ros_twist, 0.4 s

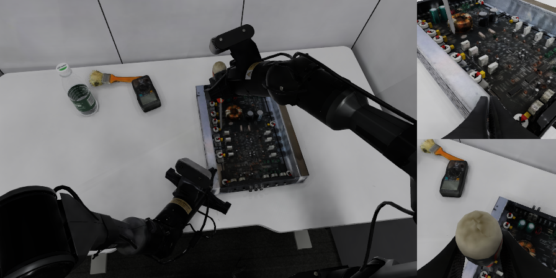R 410 -94 247, 62 39 -68, 49 -87 -5, 28. L 272 -61 63, 72 -53 -45, -60 -80 0, 0. Camera 16 -33 700, 48 -4 -87, -9 -100 0

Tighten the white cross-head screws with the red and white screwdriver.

right_twist: {linear: {x: 0.007, y: 0.010, z: -0.007}, angular: {x: 0.01, y: 0.00, z: 0.67}}
right_gripper: {position: 0.000}
left_twist: {linear: {x: 0.001, y: 0.000, z: 0.000}, angular: {x: -0.01, y: 0.00, z: 0.00}}
left_gripper: {position: 0.000}
